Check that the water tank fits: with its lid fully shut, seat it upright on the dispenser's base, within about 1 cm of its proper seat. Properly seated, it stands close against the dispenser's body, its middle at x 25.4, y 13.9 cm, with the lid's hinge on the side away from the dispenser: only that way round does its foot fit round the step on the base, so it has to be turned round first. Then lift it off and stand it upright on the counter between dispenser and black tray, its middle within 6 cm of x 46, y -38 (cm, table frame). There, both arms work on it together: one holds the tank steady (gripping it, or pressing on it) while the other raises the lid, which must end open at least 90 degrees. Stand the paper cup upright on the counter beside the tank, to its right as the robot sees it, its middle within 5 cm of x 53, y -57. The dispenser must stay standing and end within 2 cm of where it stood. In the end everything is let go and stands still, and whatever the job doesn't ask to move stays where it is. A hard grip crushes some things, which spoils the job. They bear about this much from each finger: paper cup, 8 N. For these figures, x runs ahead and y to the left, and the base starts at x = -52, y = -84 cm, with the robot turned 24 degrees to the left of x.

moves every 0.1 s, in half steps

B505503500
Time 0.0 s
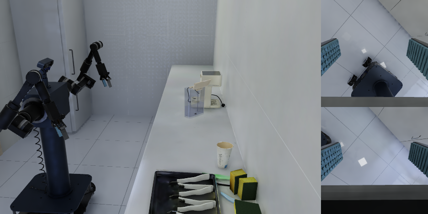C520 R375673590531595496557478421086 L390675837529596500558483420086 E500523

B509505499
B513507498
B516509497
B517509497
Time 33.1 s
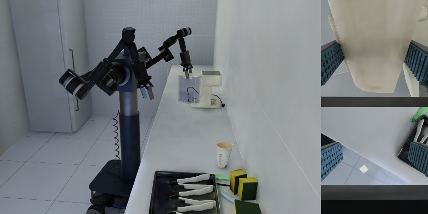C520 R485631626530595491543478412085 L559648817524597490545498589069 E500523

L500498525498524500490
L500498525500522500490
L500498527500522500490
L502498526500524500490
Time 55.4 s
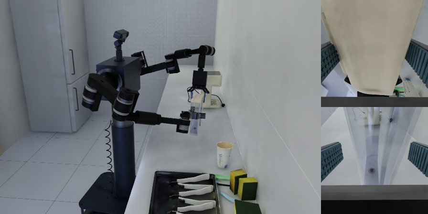C520 R558679697527534590596499472085 L562664710491596475596501472079 E500523

R502502508 L502502501500500500508
R502502508
R501502506
R501502506
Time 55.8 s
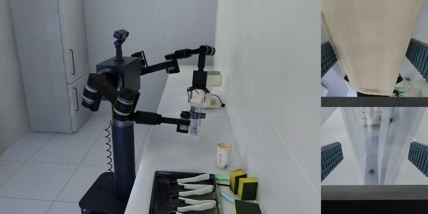C520 R558680699527534590596499472085 L562664710491596475596502472082 E500523

R501502506
R501502506
R499500506
R501500504
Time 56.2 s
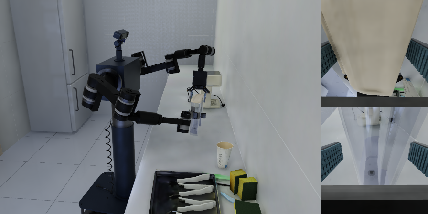C520 R559680700527534590596499472085 L562664710491596475596501472082 E500523

R501502504 L500500500
R501502506
hold
R501500504 L500502500
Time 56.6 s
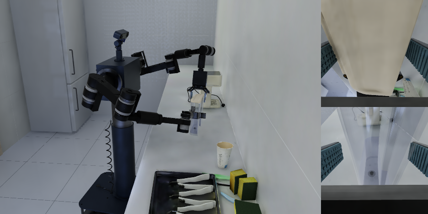C520 R559680701527534590596499472085 L562664710491596475596501473082 E500523

R501500504
R501502504
R501502504
R501502504
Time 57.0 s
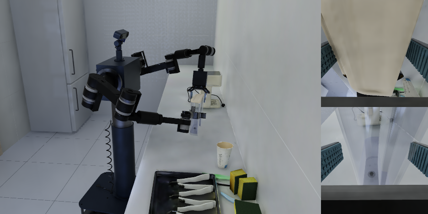C520 R559681701527534590596500472085 L562664710491596475596502473082 E500523

R500500502500500500460
R500500502500500500460
R500500500500500500460
R500500500500500500460
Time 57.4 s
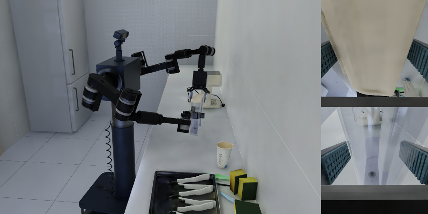C520 R559681702527534590596500472066 L562664710491596475596501473082 E500523

R500500500500500500460
R500500500500500500460
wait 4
L496498501
L494498501
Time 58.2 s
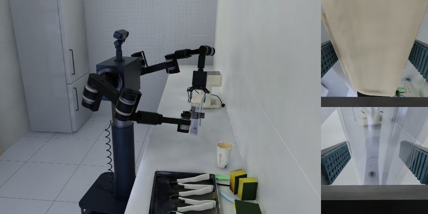C520 R559681702527534590596500472066 L562664710491596475596502472082 E500523

L490500502
L488500503
L491498504
L493496504
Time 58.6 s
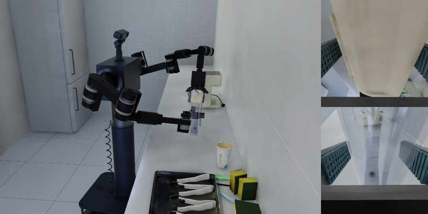C520 R559681702526534590596499472066 L560665711492596475596501472082 E500523

L492484502
L492476502
L494482501
L492482502
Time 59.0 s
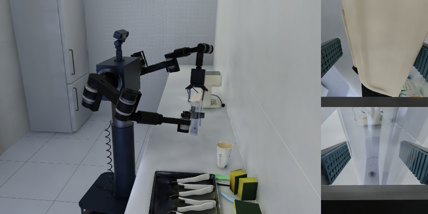C520 R559681702526534590596499472066 L559661711492596475596501473082 E500523

L488476503
L488478503
L484480504
L481480505
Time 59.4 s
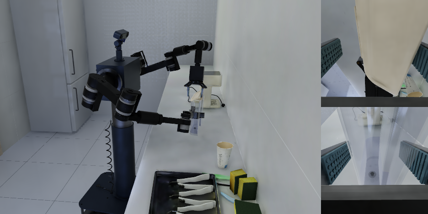C520 R559681702526534590596499472066 L557656712492596475596501473083 E500523

L483482506
L483484506
L479484507
L481486507
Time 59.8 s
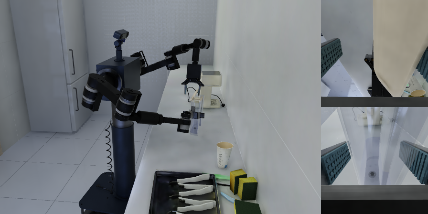C520 R559681702526534590596500472066 L552653713492596475596501472083 E500523

L481488507
L477490506
L479492505
L479494507
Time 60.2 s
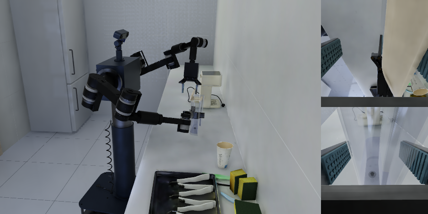C520 R559681702526534590596500472066 L547651715491596475596501472083 E500523

L475496508
L473496509
L485498506
L489496505
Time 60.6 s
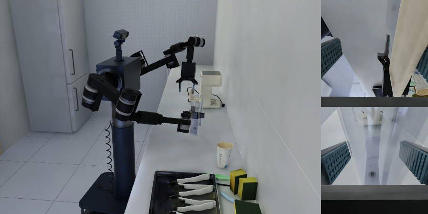C520 R559681702526534590596500472066 L543650716491596475596502472083 E500523

L483492504
L490482502
L502476500
L508474498
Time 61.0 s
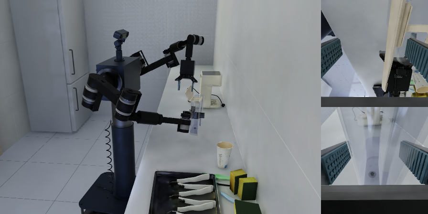C520 R559681702526534590596500472066 L542647717491596475596501472083 E500523

L506476499
L502474500
L498472499
L496472499
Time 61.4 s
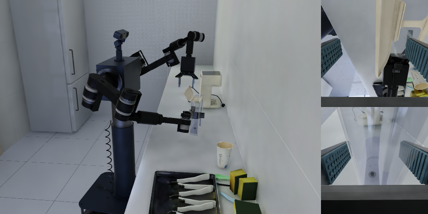C520 R559681702526534590596500472066 L542641716491596475596501472083 E500523

L496472501
L496472501
L496482501
L494482501
